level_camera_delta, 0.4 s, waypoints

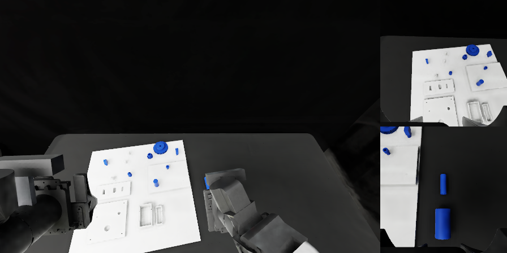R 99 542 122, -10 83 54, 99 1 17, 49. L -241 404 112, -3 68 73, 100 0 5, 62. Camera 621, 1 76 65, 100 -2 0

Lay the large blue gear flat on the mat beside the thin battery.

R570429452514500502499 L544547589500509500486
